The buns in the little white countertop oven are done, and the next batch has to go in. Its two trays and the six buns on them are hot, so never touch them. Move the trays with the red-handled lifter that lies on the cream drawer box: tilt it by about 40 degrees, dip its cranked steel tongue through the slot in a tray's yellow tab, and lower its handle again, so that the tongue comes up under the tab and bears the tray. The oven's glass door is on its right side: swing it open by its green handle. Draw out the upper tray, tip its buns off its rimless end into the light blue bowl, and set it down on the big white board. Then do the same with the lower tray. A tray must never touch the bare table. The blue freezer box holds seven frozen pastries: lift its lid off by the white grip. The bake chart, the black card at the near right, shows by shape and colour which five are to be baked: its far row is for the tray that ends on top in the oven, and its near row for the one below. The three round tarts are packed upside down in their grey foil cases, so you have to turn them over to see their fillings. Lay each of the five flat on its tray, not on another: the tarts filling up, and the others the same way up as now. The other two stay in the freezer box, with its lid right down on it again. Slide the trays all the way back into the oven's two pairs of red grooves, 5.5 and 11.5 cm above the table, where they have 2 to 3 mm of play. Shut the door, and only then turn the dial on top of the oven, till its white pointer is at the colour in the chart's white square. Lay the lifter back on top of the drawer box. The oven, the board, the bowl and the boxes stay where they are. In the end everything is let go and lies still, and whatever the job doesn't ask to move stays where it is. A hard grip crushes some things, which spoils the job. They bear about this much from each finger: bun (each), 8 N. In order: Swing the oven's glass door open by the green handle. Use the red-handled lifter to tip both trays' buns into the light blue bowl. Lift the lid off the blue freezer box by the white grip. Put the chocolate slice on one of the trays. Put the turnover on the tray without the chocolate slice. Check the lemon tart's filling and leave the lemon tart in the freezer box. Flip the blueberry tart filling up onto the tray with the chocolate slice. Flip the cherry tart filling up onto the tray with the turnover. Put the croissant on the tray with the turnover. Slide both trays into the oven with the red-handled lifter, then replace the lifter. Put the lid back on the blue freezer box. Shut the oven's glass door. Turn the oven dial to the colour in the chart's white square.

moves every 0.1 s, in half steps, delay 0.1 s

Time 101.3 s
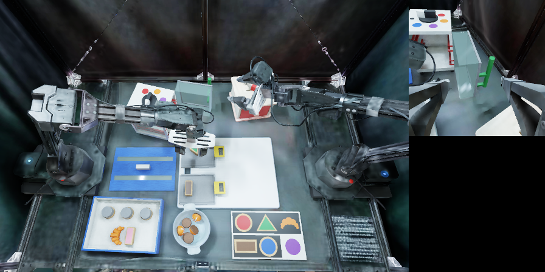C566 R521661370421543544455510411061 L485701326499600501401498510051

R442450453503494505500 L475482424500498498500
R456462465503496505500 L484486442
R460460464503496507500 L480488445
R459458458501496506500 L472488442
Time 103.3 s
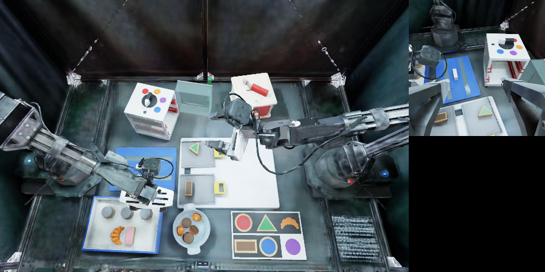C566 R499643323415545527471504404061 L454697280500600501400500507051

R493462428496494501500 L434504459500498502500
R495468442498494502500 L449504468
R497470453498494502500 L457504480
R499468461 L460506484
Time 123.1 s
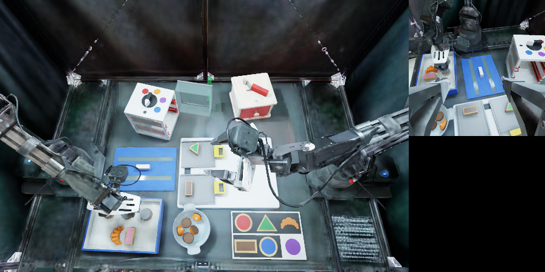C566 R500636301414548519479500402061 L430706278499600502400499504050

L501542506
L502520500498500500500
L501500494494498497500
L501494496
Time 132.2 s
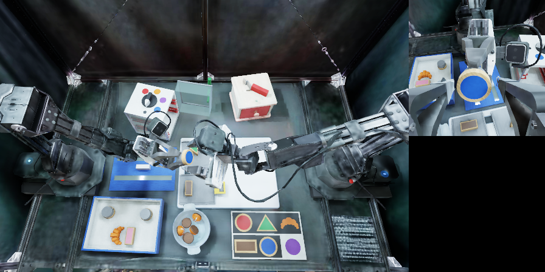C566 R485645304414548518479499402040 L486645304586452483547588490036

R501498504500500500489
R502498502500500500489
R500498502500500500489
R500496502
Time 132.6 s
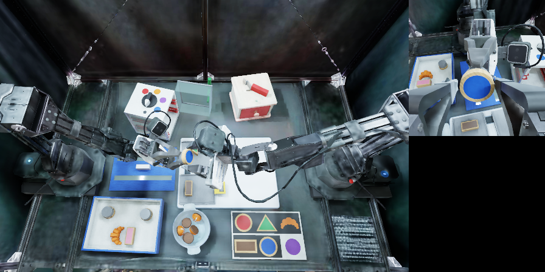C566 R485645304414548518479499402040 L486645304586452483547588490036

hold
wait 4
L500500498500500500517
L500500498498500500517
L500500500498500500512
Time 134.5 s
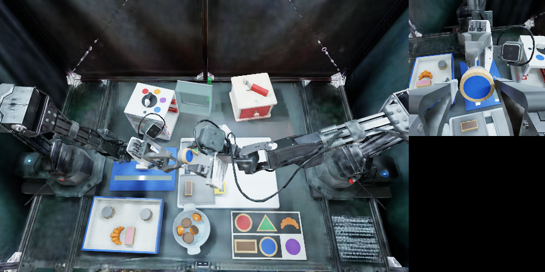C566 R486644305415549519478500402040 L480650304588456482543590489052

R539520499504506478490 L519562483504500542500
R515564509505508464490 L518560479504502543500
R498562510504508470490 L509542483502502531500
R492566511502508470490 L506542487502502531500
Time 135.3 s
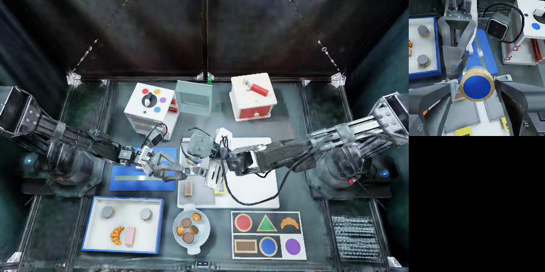C566 R489658307435572526475512404040 L485666299598495480503600492052

R502592502496502455490 L491558484504500543500
R504594499494500454490 L486558485504500543500
R510588492490496453490 L480556486504500543500
R512586488488494453490 L476554487504500543500
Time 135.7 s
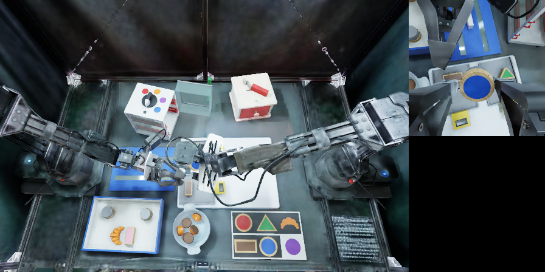C566 R490672307456587523480516403040 L482677296595522480477597494052

R513580482486494455490 L470552488504500543500
R516578481486492457490 L465548489504500543500
R519574477483490458490 L457546490506500544500
R519568473481488460490 L451546491506500544500
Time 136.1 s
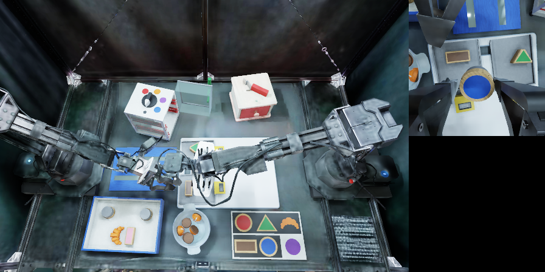C566 R493685304480597514490512401040 L475687294586548481451587497052

R517566473480488464490 L444540494506500542500
R515564474480488468490 L442538495506498542500
R509572483486492479490 L433536498508498544500
R508580491492496488490 L429534497508498544500
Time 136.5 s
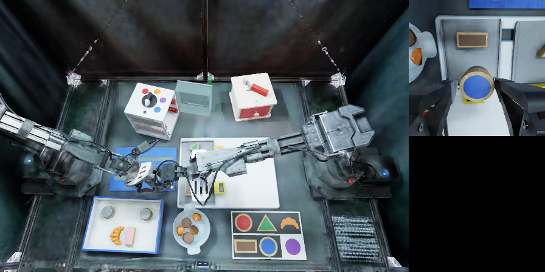C566 R495696299498600502500502400040 L463694293570569483430571499052

R503554494495500495490 L425528500508500544500
R508532500 L420526501508500542500
R510518500 L449514503505500527500
R512516502 L449510503507500528500
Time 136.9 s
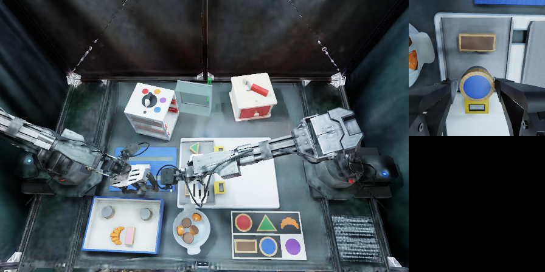C566 R494701299498600501500501400040 L450699293551585487414551501052

R510514502 L434512506508500534500
R512514502 L446508504507500528500
R510512502 L444504506507498528500
R506508501 L433504508508498532500
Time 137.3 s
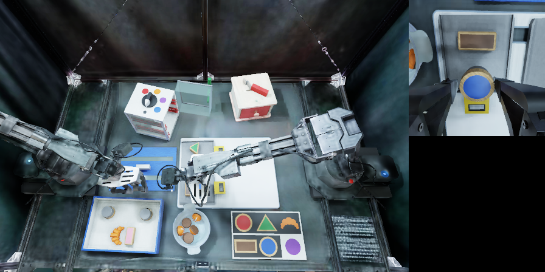C566 R495703299499600501500501400040 L441700293538592490408538502052

R504504501 L442502507507500528500
L439498511509500530500
L437496511509500530500
L437494511509500528500
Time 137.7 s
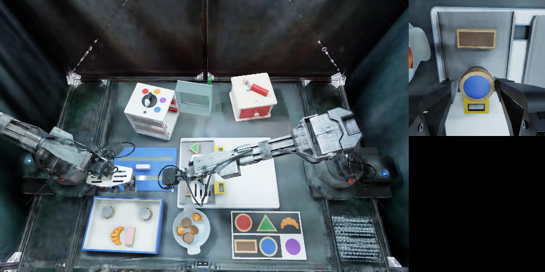C566 R495703299500600500500500400040 L429700295521598494402521504052

L460498507505500517500
L468496506505498515500
L470494507505498515500
L468496508507500516500
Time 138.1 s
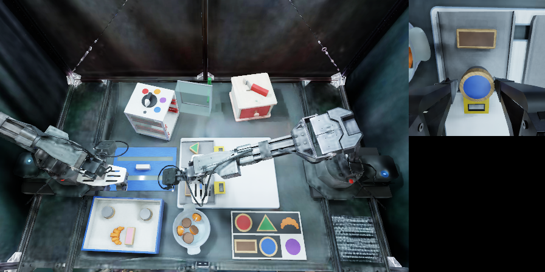C566 R495703299500600500500500400040 L422699296511599497401512505052

L474494507506500513500
L479494506504500511500
L481496505504498511500
L483496505504500509500
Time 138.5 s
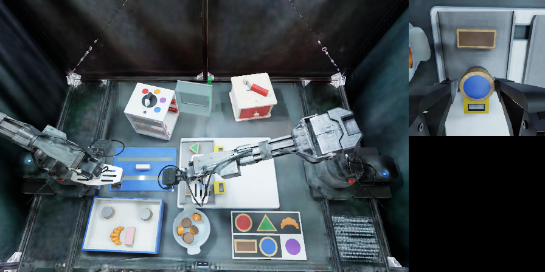C566 R495703299500600500500500400040 L418698297505600499400505505052

L485496505504500509500
L483496505504500509500
L489496504503498507500
L496496501
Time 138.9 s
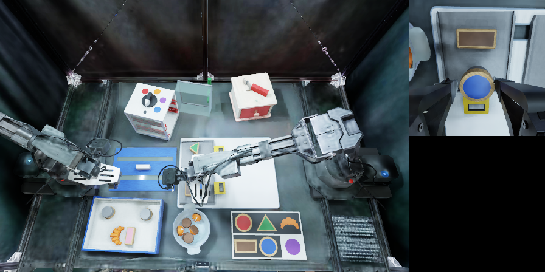C566 R495703299500600500500500400040 L415698297502600500400502506052

hold
hold
hold
hold
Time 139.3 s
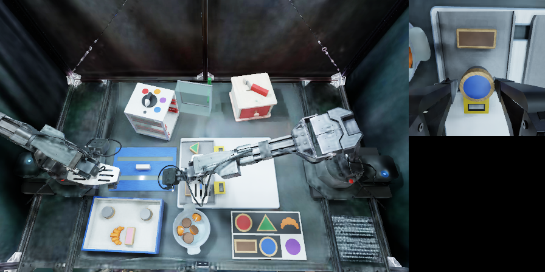C566 R495703299500600500500500400040 L415698297502600500400502505052

hold
hold
hold
hold
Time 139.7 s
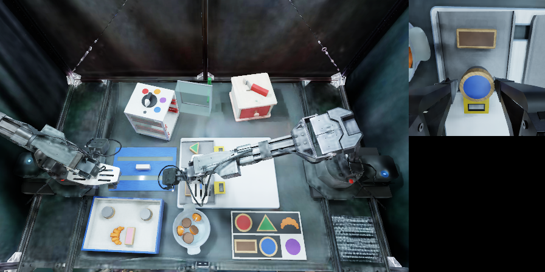C566 R495703299500600500500500400040 L415697297501600500400501505052

hold
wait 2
R500516500 L499506473500500502500
R498534498 L498508447501500504500
R498544500 L498510424
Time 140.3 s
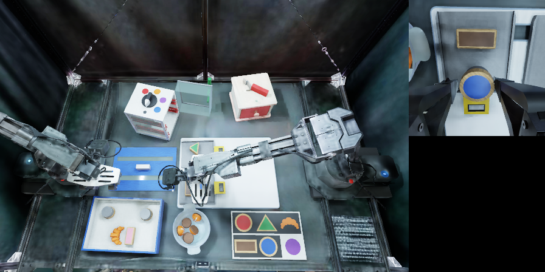C566 R495705299499600500500500400040 L414698294499600501400499503052

R500550500 L497508418
R502534500 L498504445
R500518500 L499508459
R500510500 L501514464
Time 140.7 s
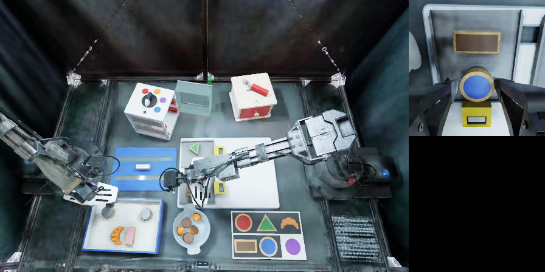C566 R495710299499600500500500400040 L414700283498600502400498504052

R502508500500500500514 L493528474
R500506500500500500510 L487540492502500502500
R500504500500500500507 L487544504
L488546510
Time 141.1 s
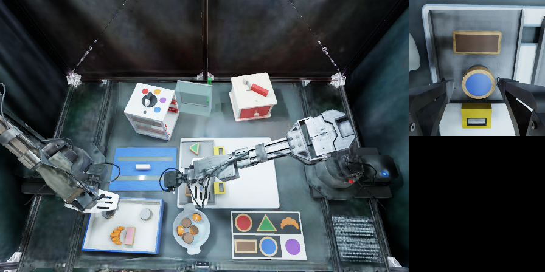C566 R495711299499600500500500400049 L414705279498600502400498504052

R500474500 L490542508
R502444500 L490538508
R498444500 L490524508
R485424505505504515512 L497508504498500498500
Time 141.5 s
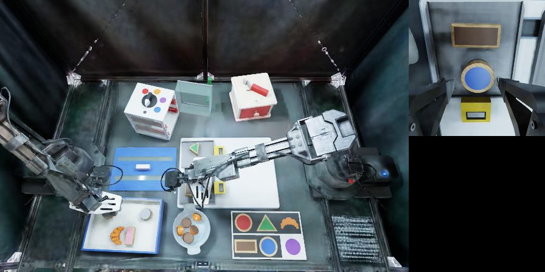C566 R497708299503600501500501400049 L414711279498600502400498504052

R480408508510506522512 L503494496497500495500
R482416507510506522507 L502492498
R486420510513506527500 L500494500
R488420512516510534500
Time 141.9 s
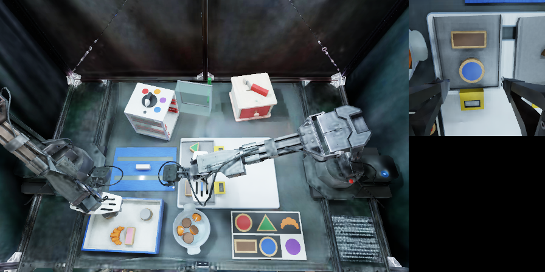C566 R495697301492599507495507400061 L414711279499600502400499504052

R488410512515510539500
R490406512515510541500
R492404511514508543500 L500496498498500498474
R494404511512506543500 L500498500498500500474
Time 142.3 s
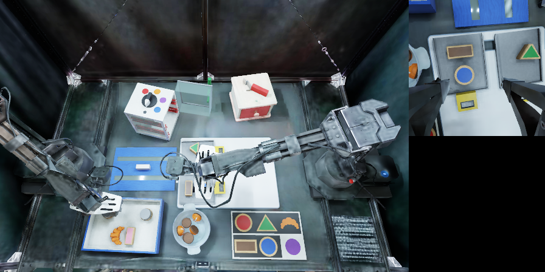C566 R493683304471594517486514402061 L414710279500600501400500504041

R497404507510506543500 L500500500498500500485
R499402506508506544500 L500500502500500500491
R502402500506502546500 L498502502500500500491
R504402499506500546500 L498502502500500500491
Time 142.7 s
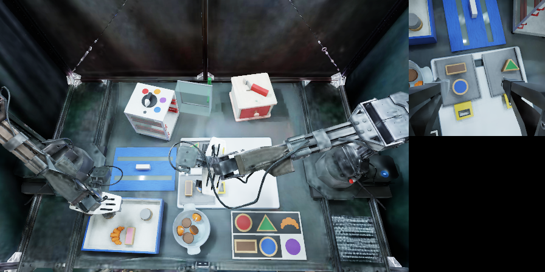C566 R493668305450583523478514403061 L414710278500600501400500504035

R502432498502500531500
R505434495503498529500 L497468504
R509424496502498535500 L498436502
R516408489498496542500 L518414491493502493490
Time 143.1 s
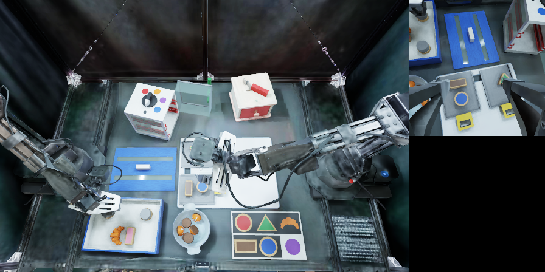C566 R494656305435571525475510404061 L414706279500600501400500504035

R519404483498494544500 L540410481485502483490
R524410482496492542500 L562434475478502474490
R526412480494490542500 L574456475478500467490
R519440485497492528500 L557476480484500475490
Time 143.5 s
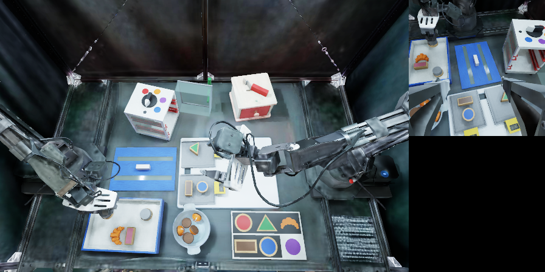C566 R499640303418553520477501403061 L421694276512599490401513505035

R508472491499494514500 L563476481483502472490
R501494496 L573472479482502468490
L560476485484500475490
L559476489487500473490
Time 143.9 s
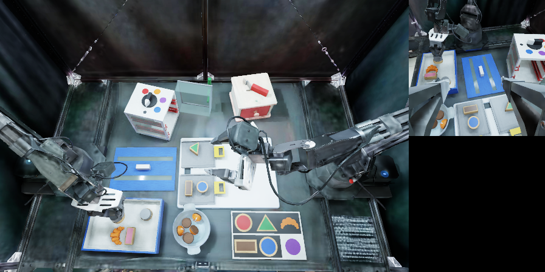C566 R500636302414548518479499402061 L431691273528594481404529504035

L570470487484502466490
L555478490489500473490
L558476495489500473490
L566472494488500467490
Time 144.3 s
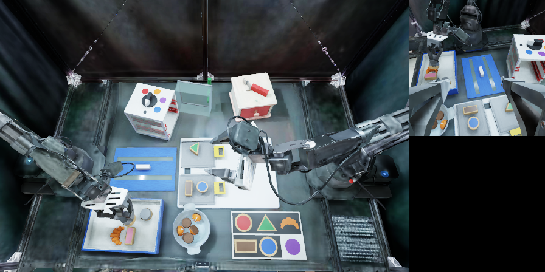C566 R500636302414548518479499402061 L441686270542587473410544502035

L555476498491498474490
L555476502491500472490
L563470502490500468490
L552476504493498474490
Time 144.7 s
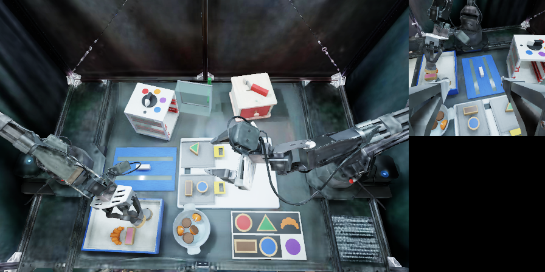C566 R500636302414548518479499402061 L451681270557575467420560498035

L556472504493498472490
L562468507492500466490
L550474507495498473490
L553468512493496470490
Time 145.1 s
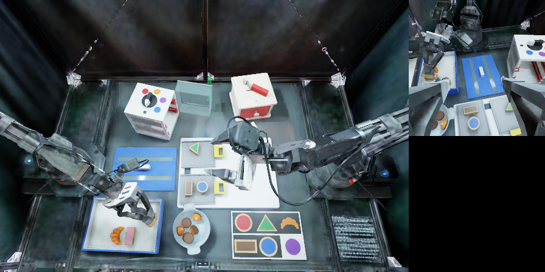C566 R500636301414548518479499402061 L460676270570562465432573495035

L561462513494498464490
L570452519494496458490
L571450525494496456490
L564448526494494454490
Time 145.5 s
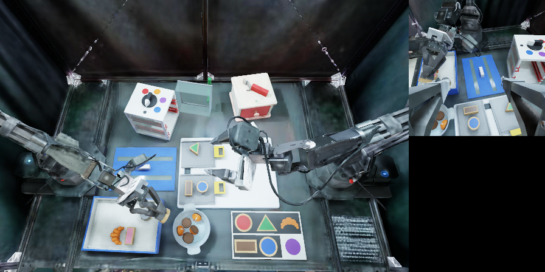C566 R500636301414548518479499402061 L471669273582544464449586490035

L559450531497494453490
L555448535497494453490
L552448540496492455490
L543450543499492453490
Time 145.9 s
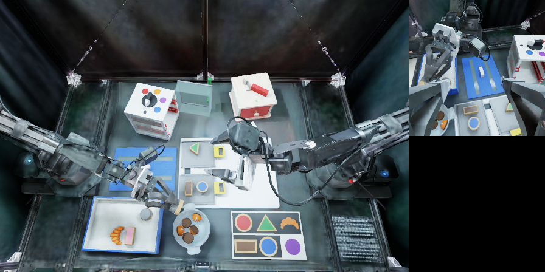C566 R500636301414548518479499402061 L481660278592520466474596486035

L539452544499492453490
L529452550501490453490
L525454553501490453490
L516460556501490453490
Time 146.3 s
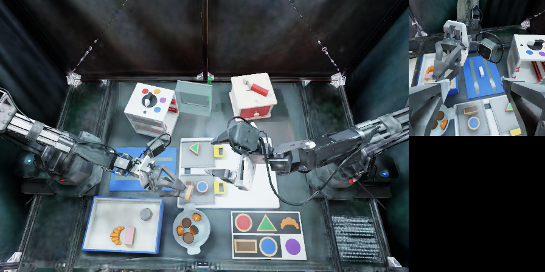C566 R500636301414548518479499402061 L487652287595491472505599485035

L510462557501488453490
L502468557502488458490
L494474552503488462490
L492478545502490468490
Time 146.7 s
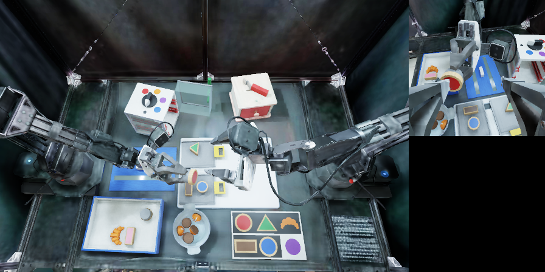C566 R500636301414548518479499402061 L488648295593471477527595486035

L489482535501492474490
L488486530502492480490
L489488524501492484490
L490490522503494486490
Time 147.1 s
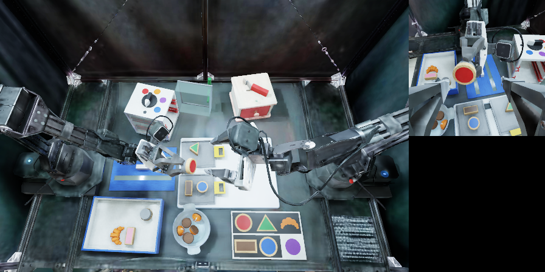C566 R500636301414548518479499402061 L487646300589460481539591488035

L490492521503494486490
L490490522503494486490
L490492521503494486490
L493492517502496490490
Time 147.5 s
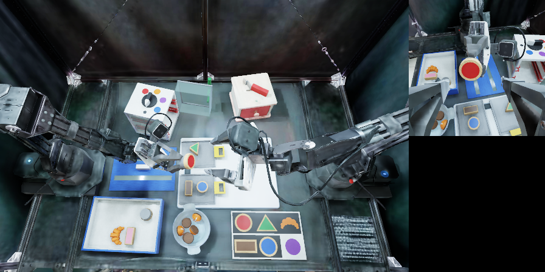C566 R500636301414548518479499402061 L486645303587454483545589489035

L494494509501498494490
L495494507
L495494505
L497494506
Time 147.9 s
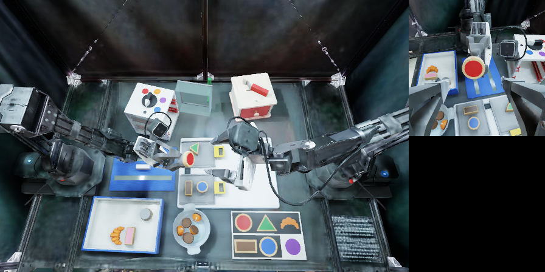C566 R500636301414548518479499402061 L486645303586453483546588489035

L497494506
L497496504
L498496502
L498496502
hold
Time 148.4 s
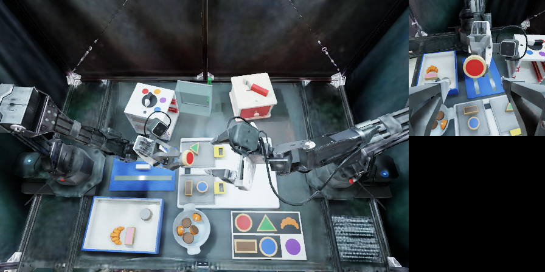C566 R500636301414548518479499402061 L485645304586452483547588490035

L498496502
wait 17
R472510509500502500500
R448522519
R449518521
R456514520
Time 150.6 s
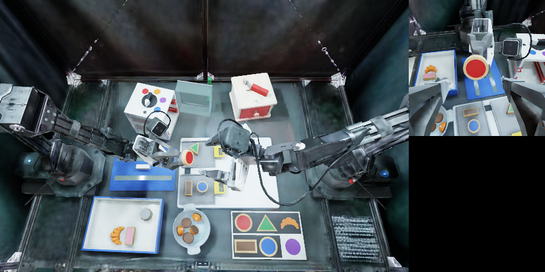C566 R494640303415549518479500402061 L485645304586452483547588490035

R457512514
R470506511
R472506509
R472504509
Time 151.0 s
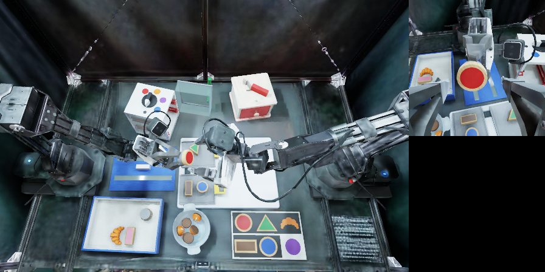C566 R489643304415549518479500402061 L485645304586452483547588490035

R476500508
R480500508
R482500509
R482500509
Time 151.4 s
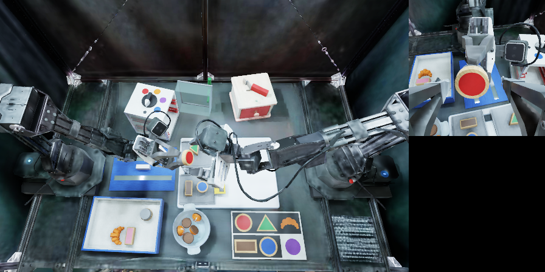C566 R485645305415549518479500402061 L485645304586452483547588490035

R484496507
R494492501
R502492498
R505488495
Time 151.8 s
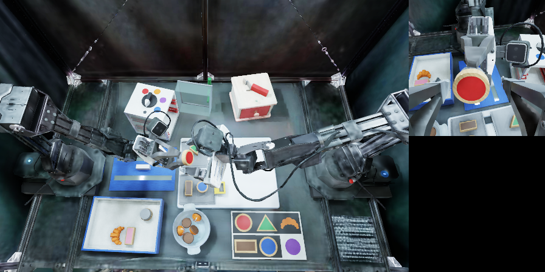C566 R484646306415549519478500402061 L485645304586452483547588490035

R505490495
R505490495
R505490495
R505490497
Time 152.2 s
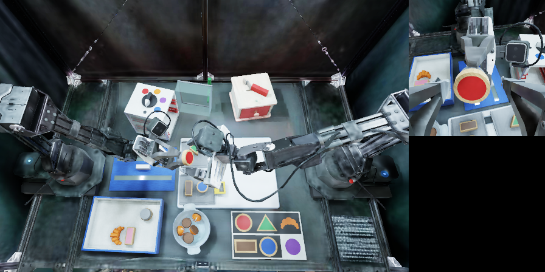C566 R484646305415549519478500402061 L485645304586452483547588490035

R504490499
R504488499
R504488499500498502467
R504494499500498502467
R502496500502498500480
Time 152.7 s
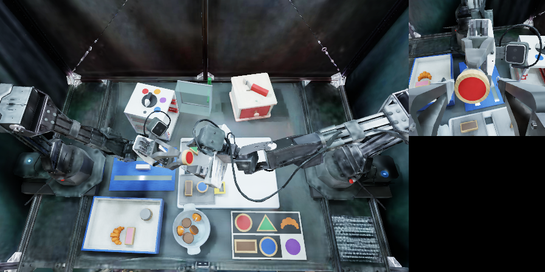C566 R484645305414548518479499402038 L485644305586452484547588490035

R502500500502500500491 L499500494
R502500500502500500491 L499500494
R502498502502500500491 L499502494
L499502496
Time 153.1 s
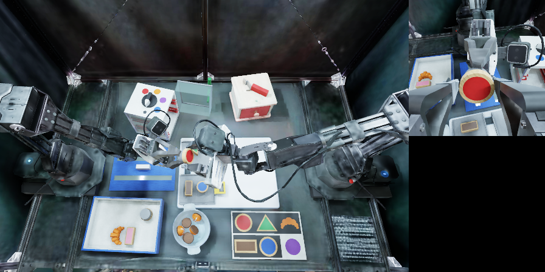C566 R484645305414548518479499402038 L485644305586452484547588490035

L499500496
L499500496
L501500496
L501500496
L499500494
L499502494
L501500496
L499498496
L499502496
L499502496
L499502496
L499502496
L499502496
L499502496
L499502496
L499502496500500500518
L499500494500502500518
L501500496500500500513
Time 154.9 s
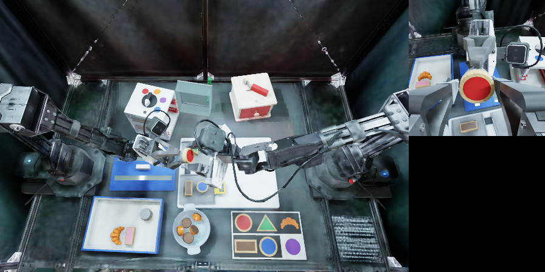C566 R485644305414547519478499402038 L485644304586452483547588490051

R498506500
R498506500 L501502504
R498508500 L501504504
R496506497 L501504504
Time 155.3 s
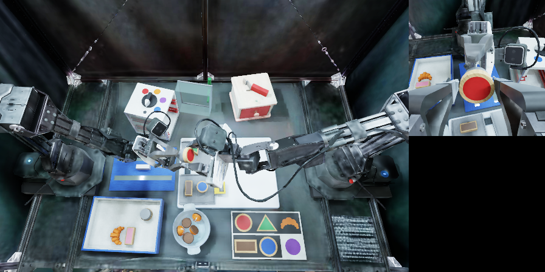C566 R485644305414547519479500402038 L485644304586452483547588490052

R498504498
R498504500
R498504500 L477522502499502504484
R498504500 L455540502499504506484
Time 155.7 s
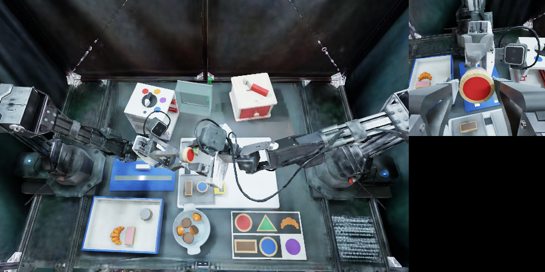C566 R485644305414547519479500402038 L484645304586452483547588490046

R498502498 L463532501499502506491
R525490497503500496490 L495532485499506518500
R551476497505500495490 L521540461496512530500
R535488511515500485490 L529542444495516536500
